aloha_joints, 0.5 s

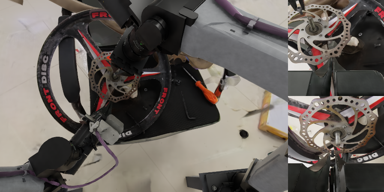R joints 45 108 102 -54 6 73, 314 30 669, 41 28 -87, -38 -81 -44, 8. L joints -57 94 9 82 -21 29, 250 66 584, 81 -59 -5, -53 -68 -51, 2. Camera 57 3 1044, 42 -8 -90, -9 -99 5
[-0.996, 1.636, 0.149, 1.435, -0.369, 0.511, 0.02, 0.790, 1.885, 1.780, -0.950, 0.097, 1.268, 0.09]

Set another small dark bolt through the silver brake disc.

[-0.996, 1.636, 0.149, 1.435, -0.369, 0.511, 0.02, 0.769, 1.948, 1.809, -0.899, 0.041, 1.276, 0.00]
